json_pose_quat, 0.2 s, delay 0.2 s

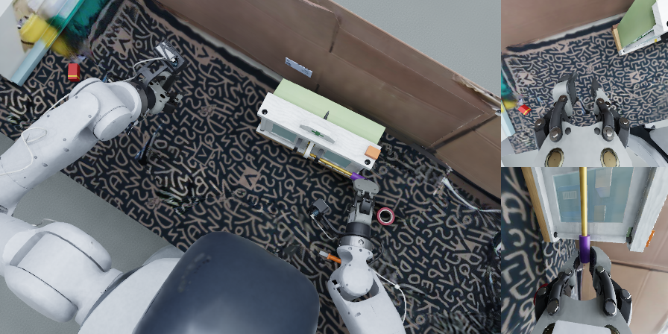R 467 -138 99, 91 33 -25, 26 2 97, 17. L 398 347 218, 60 -15 -79, -26 -97 0, 23. Camera 185 14 1272, 14 9 -99, 53 -85 0
{"right": {"position": [0.467, -0.138, 0.099], "rotation": [0.335, 0.475, 0.631, 0.514], "gripper": 0.017}, "left": {"position": [0.398, 0.347, 0.218], "rotation": [0.040, 0.937, -0.123, 0.323], "gripper": 0.023}}

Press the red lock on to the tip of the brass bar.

{"right": {"position": [0.466, -0.126, 0.099], "rotation": [0.336, 0.476, 0.631, 0.512], "gripper": 0.000}, "left": {"rotation": [0.039, 0.937, -0.122, 0.324], "gripper": 0.024}}
